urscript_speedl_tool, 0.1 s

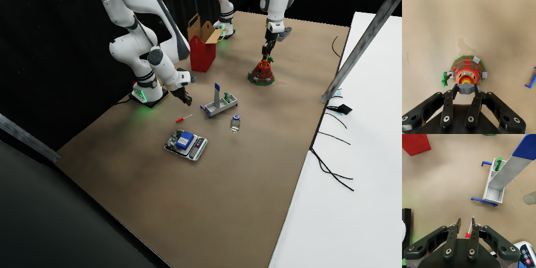R -122 672 741, 24 94 24, 73 -1 -69, 34. L 395 609 1084, 0 100 0, -66 0 -75, 49. Camera 771, -5 80 60, 100 6 0

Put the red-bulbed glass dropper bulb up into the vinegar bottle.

speedl(in_tool([-0.133, 0.002, 0.009, -0.18, 0.13, 0.47]), a=5) # right
rq_move(158) # right
speedl(in_tool([0.000, 0.000, 0.000, 0.00, 0.00, 0.00]), a=5) # left
rq_move(231) # left
